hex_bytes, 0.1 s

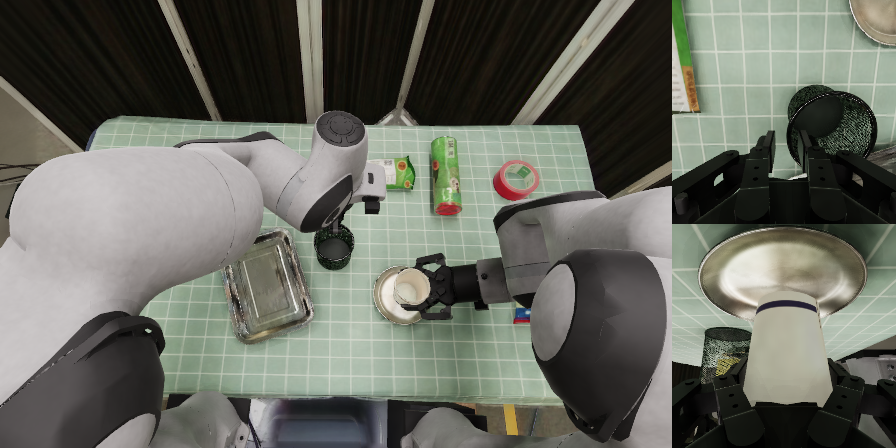R 164 789 155, -88 48 -1, 0 -1 -100, 62. L 9 748 307, -1 100 -1, -2 -1 -100, 22. Camera 876, 1 93 36, 100 -1 0

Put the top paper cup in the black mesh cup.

7B382284E80C7FF7FF454814878773800800800BC3
